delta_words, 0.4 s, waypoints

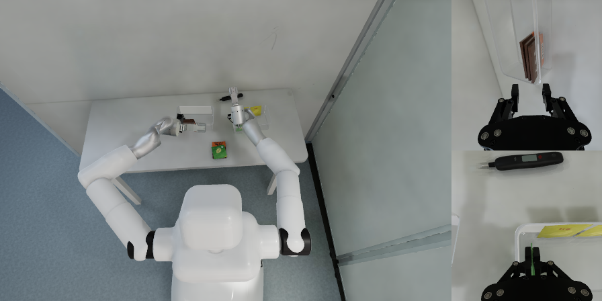R 54 1180 833, 0 81 59, 98 -10 14, 2. L -212 1086 722, 8 79 61, -9 62 -78, 31. Camera 1251, 0 89 46, 100 0 0

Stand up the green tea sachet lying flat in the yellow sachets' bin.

R left 2 up 3 away 1 tipaway 0 close 2 L left 23 down 2 near 9 tipnear 2 ccw 2 close 1
